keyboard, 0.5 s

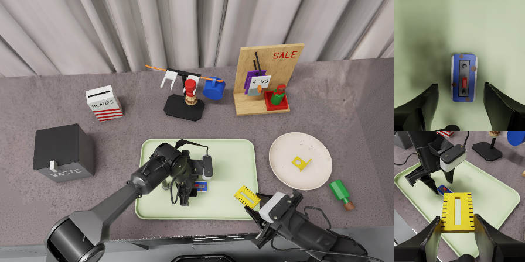R 129 679 148, -59 57 58, 70 1 71, 37. L -36 817 240, 19 98 2, 0 2 -100, 54. Camera 848, -2 89 46, 100 2 0

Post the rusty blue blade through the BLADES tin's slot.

R> x10 L> f6 s1 k1
